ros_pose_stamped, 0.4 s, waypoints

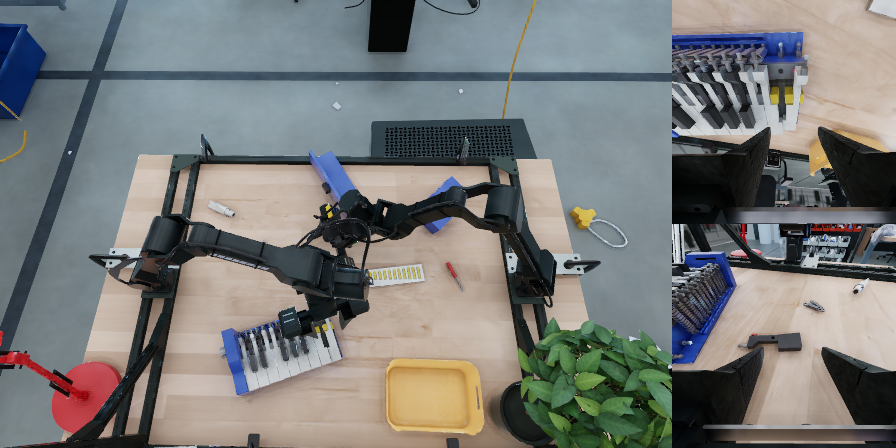R 82 73 34, -23 83 -51, 96 27 1, 66. L -131 29 98, -38 -13 -92, 34 -94 0, 55. Camera -293 -2 1013, 42 2 -91, 1 -100 -2
right_pose: {position: {x: 0.0821, y: 0.0730, z: 0.0338}, orientation: {x: -0.524, y: -0.692, z: -0.302, w: 0.394}}
right_gripper: {position: 0.0663}
left_pose: {position: {x: -0.1308, y: 0.0294, z: 0.0978}, orientation: {x: 0.965, y: 0.167, z: -0.201, w: 0.033}}
left_gripper: {position: 0.0547}

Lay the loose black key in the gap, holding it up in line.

right_pose: {position: {x: 0.0826, y: 0.0755, z: 0.0322}, orientation: {x: -0.523, y: -0.692, z: -0.303, w: 0.394}}
right_gripper: {position: 0.0671}
left_pose: {position: {x: -0.1306, y: 0.0296, z: 0.0976}, orientation: {x: 0.965, y: 0.168, z: -0.201, w: 0.033}}
left_gripper: {position: 0.0546}
